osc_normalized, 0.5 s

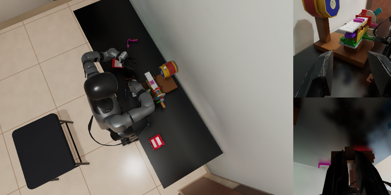R 197 147 50, 8 60 -80, -99 14 1, 12. L 252 200 121, 54 -84 -9, -84 -54 0, 47. Camera 87 -322 1257, 12 25 -96, 90 -44 0

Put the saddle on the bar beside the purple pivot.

[0.009, -0.018, 0.148, 0.035, 0.140, -0.155, 1.00, 0.000, 0.000, 0.000, 0.000, 0.000, 0.000, -0.19]
